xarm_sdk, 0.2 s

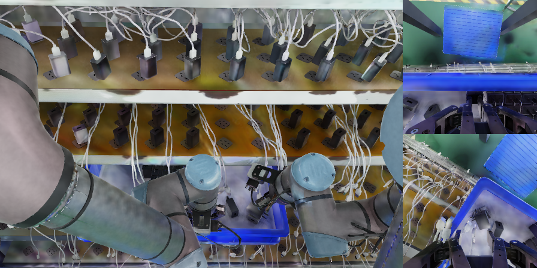R 390 -204 -89, 41 7 -91, -48 87 -15, 51. L 358 -6 -150, 20 0 -98, 4 100 1, 15. Camera -110 6 661, 71 -2 -70, -1 -100 1
right.set_servo_cartesian([390.1, -203.6, -89.3, -170.6, 23.1, -147.5])
right.set_gripper_position(498)
left.set_servo_cartesian([358.3, -6.3, -150.1, 179.5, 11.5, 177.8])
left.set_gripper_position(148)

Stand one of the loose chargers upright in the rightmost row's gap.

right.set_servo_cartesian([390.2, -203.6, -89.0, -170.6, 23.0, -147.5])
right.set_gripper_position(504)
left.set_servo_cartesian([357.2, -2.3, -149.9, 179.6, 11.6, 177.8])
left.set_gripper_position(2)
